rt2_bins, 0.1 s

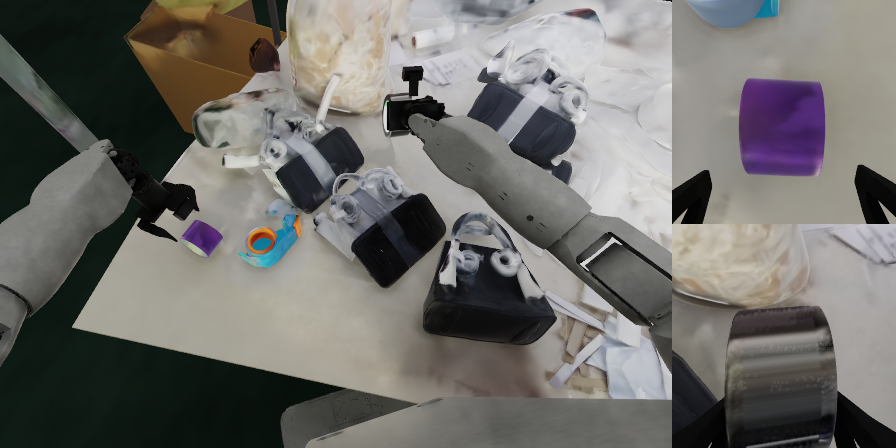R 752 -298 211, 75 -15 -65, -20 -98 0, 57. L 638 299 118, -20 -23 -95, -75 66 0, 89. Base. Head -15 63. Camera 175 42 840, 44 -12 -89, -27 -96 0

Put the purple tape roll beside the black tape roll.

0 128 128 128 128 128 128 154 126 127 120 129 128 127 0 128 128 128 128 128
